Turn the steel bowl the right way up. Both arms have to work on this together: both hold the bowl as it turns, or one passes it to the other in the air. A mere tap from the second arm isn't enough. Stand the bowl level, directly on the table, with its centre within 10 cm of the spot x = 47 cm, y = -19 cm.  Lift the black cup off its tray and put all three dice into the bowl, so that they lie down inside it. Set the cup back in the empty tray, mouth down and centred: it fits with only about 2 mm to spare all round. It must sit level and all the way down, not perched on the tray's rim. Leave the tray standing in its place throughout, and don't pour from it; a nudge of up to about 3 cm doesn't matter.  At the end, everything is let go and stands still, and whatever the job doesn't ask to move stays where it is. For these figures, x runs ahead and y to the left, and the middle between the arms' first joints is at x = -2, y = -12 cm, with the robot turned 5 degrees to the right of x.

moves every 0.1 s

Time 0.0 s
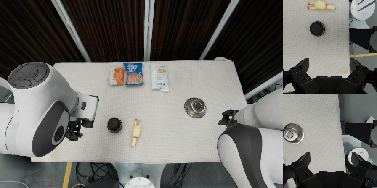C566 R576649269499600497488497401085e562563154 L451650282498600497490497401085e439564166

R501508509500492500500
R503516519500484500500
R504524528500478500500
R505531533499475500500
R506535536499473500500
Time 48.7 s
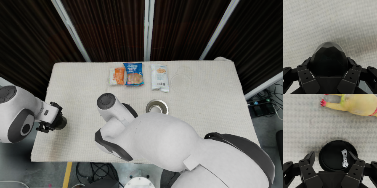C566 R471718298499600500508500400067e534580236 L399699296500600500473500404068e405565203

hold
hold
hold
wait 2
R501498504500500499492
R501497506500500499492
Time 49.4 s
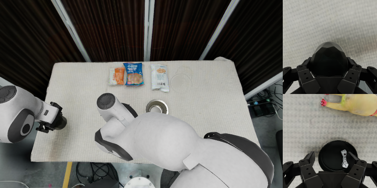C566 R471718299500600500508500400063e534580236 L399699296500600500473500404068e405565203

R501497507499500499485
R500497506499500499493
R500497504499500500486
R500498502499500500492
R501499500499500500486
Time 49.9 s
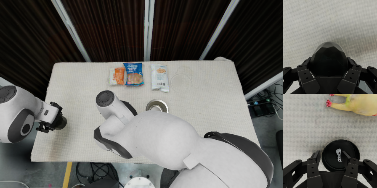C566 R471717301500600500507500400045e534580236 L399699296500600500473500404068e405565203

R502499499499500500492
R502499498499500500493
R502500497
R502496497
R502492497
R502488497
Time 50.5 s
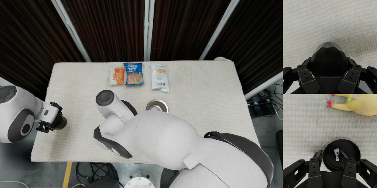C566 R471717301500600500507500400037e534580236 L399699296500600500473500404068e405565203

R502484497
R502480496
R502477495
R503479492499492500500
R504480490499485501500
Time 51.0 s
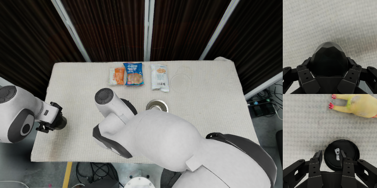C566 R471714302501600500510500400037e535579235 L399699296500600500473500404068e405565203

R506483488499479501506
R509485486499476501506
R512488485500475500508
R513489484500475500500
R511488485500482501500
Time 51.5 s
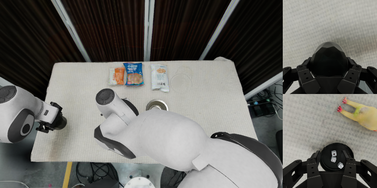C566 R473714300501600499536498407045e537578235 L399699296500600500473500404068e405565203

R508490487500487501500
R506493490501491501500
R505495491501492501500
R504496492501493502500
R503495493501494502500
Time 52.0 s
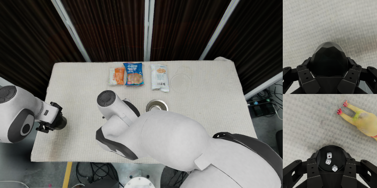C566 R475715298502600498544497410045e538578235 L399699296500600500473500404068e405565203

R502494494502496502500
R501493495502497502500
R500492495501497502500
R500492495501498502500
R500492495501498502500
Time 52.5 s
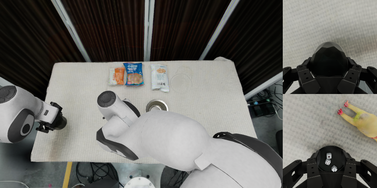C566 R474715298502600498546498411045e538578235 L399699296500600500473500404068e405565203

R501492495501498502500
R503493496
R503494497
R502495499
R501498500
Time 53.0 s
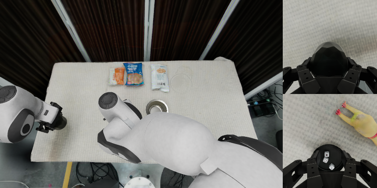C566 R475713296501600500548499412045e539576234 L399699296500600500473500404068e405565203

hold
R499502500
R498503500
R498502501
R498502501
R498502501
R498502501
R498502501
R498502501
R498502501
R498502501
R498502501
R498502501
R498501501
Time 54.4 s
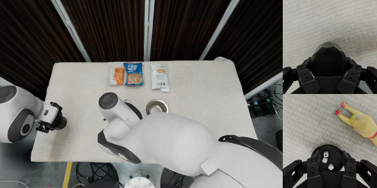C566 R475713296501600499547499412045e540576234 L399699296500600500473500404068e405565203

R498500502
R498500502
hold
hold
hold
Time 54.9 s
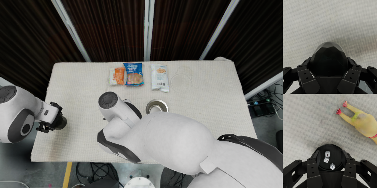C566 R475713297500600499547499412045e539576234 L399699296500600500473500404068e405565203

hold
hold
R499499501500499500474
R497499504500498500474
R495499505500498500476
R496500505500499500492
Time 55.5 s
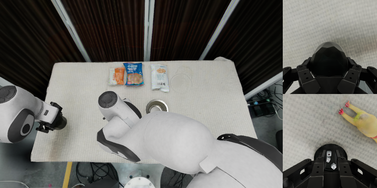C566 R474713298500600500549500413019e539577234 L399699296500600500473500404068e405565203

R497501503
hold
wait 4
R501501498
R501504498
R502506498
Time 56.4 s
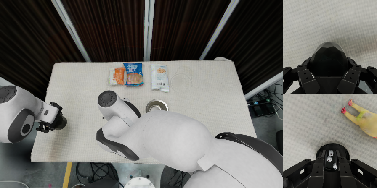C566 R473714298500600500549500413020e539577235 L399699296500600500473500404068e405565203

R502507499
R502507500
R501507501
R501507502
R501507502
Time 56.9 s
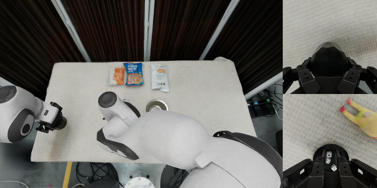C566 R474716297500600498549498413020e538578236 L399699296500600500473500404068e405565203

R501505503
R501504503
R500502504
R500501504
R500501504
R501501504
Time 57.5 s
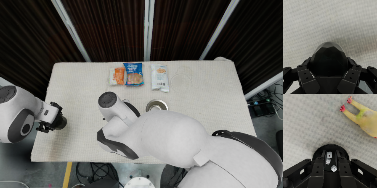C566 R473717297500600498549498413020e538579237 L399699296500600500473500404068e405565203

R501501503
R502501502
R502501501
hold
hold
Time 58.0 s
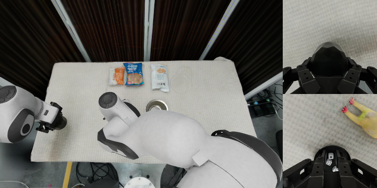C566 R474717298500600499549499413020e538579237 L399699296500600500473500404068e405565203

hold
hold
hold
R500500499500500500481
R500500499500500500481
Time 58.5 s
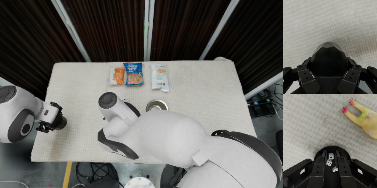C566 R474717298500600499549499413014e538579237 L399699296500600500473500404068e405565203

R500500499500500500482
R500500499500500500491
R500500499500500500490
R500500499500500500490
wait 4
R501494499
R501489499
R501479499
R501469499
R511456502
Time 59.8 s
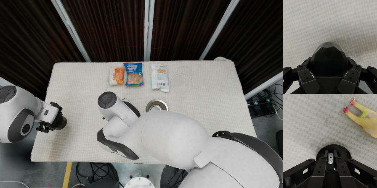C566 R473715299500600501549501413010e539578236 L399699296500600500473500404068e405565203

R522447504
R537454507
R547466509
R551479508497499500490
R552490507496499500490
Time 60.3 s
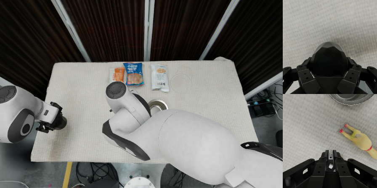C566 R485703305501600503548502412010e545571230 L399699296500600500473500404068e405565203

R550494507496499501490
R548494509496498501490
R547493511497498501490
R547491512
R546491512
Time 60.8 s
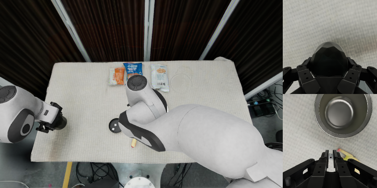C566 R503704310502600500549499413010e551570231 L399699296500600500473500404068e405565203

R546491511
R546491511
R546491511
R545498512499499503490
R543505512499499503490
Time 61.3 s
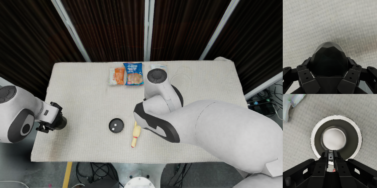C566 R521704316503600500549498413010e556570231 L399699296500600500473500404068e405565203

R534507509499499503490
R521519505499499503490
R508530503499499503490
R500533501499499503490
R497531501499498503490
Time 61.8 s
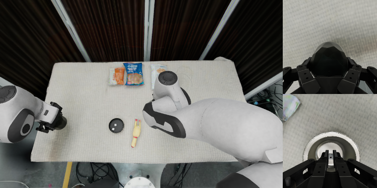C566 R528711317502600500548499412010e558572235 L399699296500600500473500404068e405565203

R498521502
R499510504
R500501505500498501514
R501497506500498500512
R501496506500498500512
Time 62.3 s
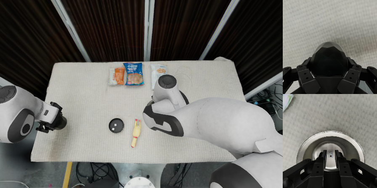C566 R528716317501600499548499412021e558574238 L399699296500600500473500404068e405565203

R501497506
R501497505
R500498504
hold
hold
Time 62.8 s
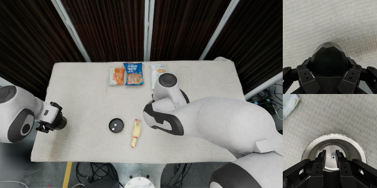C566 R528715319501600501550500413022e558574238 L399699296500600500473500404068e405565203

R499501498
R499501498
hold
R499482499
R499463499
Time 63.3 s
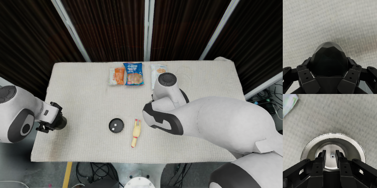C566 R528715318501600499550499413022e558574238 L399699296500600500473500404068e405565203

R487456495500494500500
R474454489501487500500
R473464486501487501500
R467478481500484501500
R465490479500482500500
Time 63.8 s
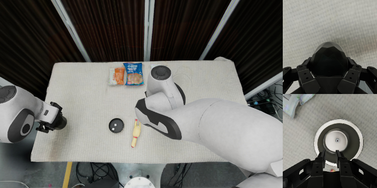C566 R519702317500600499562499421022e556569231 L399699296500600500473500404068e405565203

R473497481500485500500
R470499480500483500500
R468500480501481499500
R475500483501484499500
R471500483501482499500
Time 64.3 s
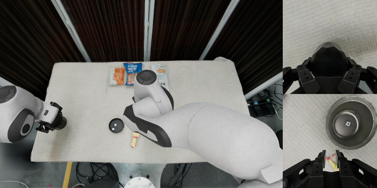C566 R505701311499600499577500436022e553569230 L399699296500600500473500404068e405565203

R469501483501480499500
R476501487501483498500
R472502487501482498500
R468502487502480498500
R473502491501483499500
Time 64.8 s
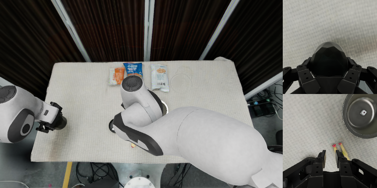C566 R494701305499600499589500455022e551569229 L399699296500600500473500404068e405565203

R468502490501481499500
R465503490501480499500
R472503494502483499500
R467503492502482499500
R464503491501480499500
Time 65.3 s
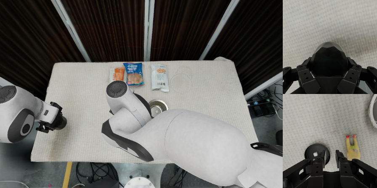C566 R483701301499600499596500474022e548570230 L399699296500600500473500404068e405565203

R471502493501483499500
R471509494501484499500
R475514496502485499500
R477518496501486499500
R482517498501490499500
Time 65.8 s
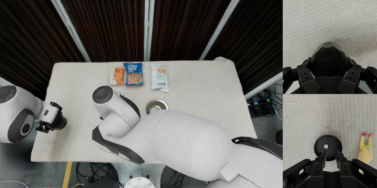C566 R472704296500600498600500495022e544574233 L399699296500600500473500404068e405565203

R488517501501493500500
R493516504502496500500
R497515505502497500500
R497514506503498500500
R497513506503499501500
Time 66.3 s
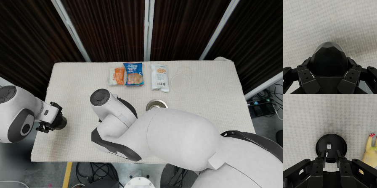C566 R470709295501600497600498499022e542577236 L399699296500600500473500404068e405565203

R497512507503499501500
R497512506503499501500
R497512506504499501500
R496509506504499501500
R496506506504500501500
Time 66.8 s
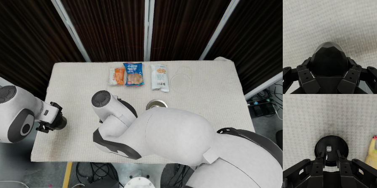C566 R470712295501600497600499500022e541578238 L399699296500600500473500404068e405565203

R497504506503500501500
R497502506503500501500
R497501506503500501500
R497502506503500501500
R498502504503501501500
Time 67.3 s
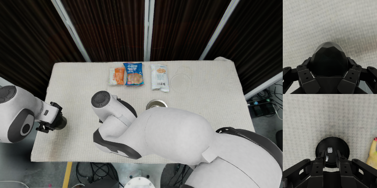C566 R469713296501600499600499501022e541579238 L399699296500600500473500404068e405565203

R499502503
hold
hold
hold
hold
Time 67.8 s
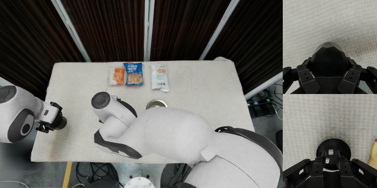C566 R469714297500600500600500500022e541579239 L399699296500600500473500404068e405565203

hold
hold
hold
hold
hold
R500499498
R500499498
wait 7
R501502499500497500500
R501504499500495500500
R501506499500495500500
R500507499500496500500
R499508500499496500500
R499510501499497500500
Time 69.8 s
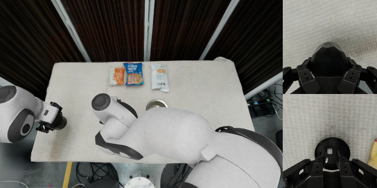C566 R469714296501600500600499502022e541579239 L399699296500600500473500404068e405565203

R498511502499497500500
R498512502
R498511503
R497509504
R498507504
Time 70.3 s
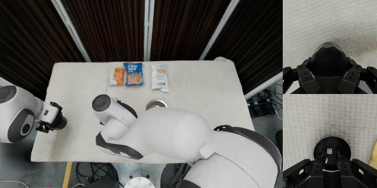C566 R470716295501600500600499503022e541580239 L399699296500600500473500404068e405565203

R498506505
R498505505
R498505505
R498505505
R498504505
R497503504
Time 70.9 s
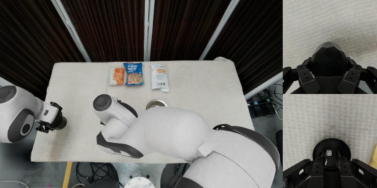C566 R470717296501600500600499504022e541581240 L399699296500600500473500404068e405565203

R496501503
R497500501
R498499499
R500499498
R501499498
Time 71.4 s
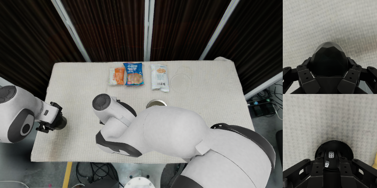C566 R468718296501600500600499505022e540582241 L399699296500600500473500404068e405565203

R502499499
R502498499
R502498499
R501498499
R501498499
R501498499
R501498499
R501498499
R501498499
R501498499
R501498499
R501498499500501500478
R501498499500501500478
R501499499500501500479
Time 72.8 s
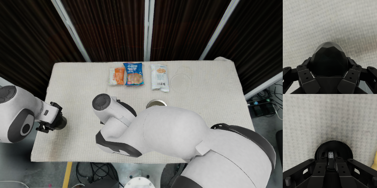C566 R469718297501600500600499505010e540582241 L399699296500600500473500404068e405565203

R501499498500501500491
R501500498500501500490
R501500498500500500490
R501501498
R501501498
R501500498
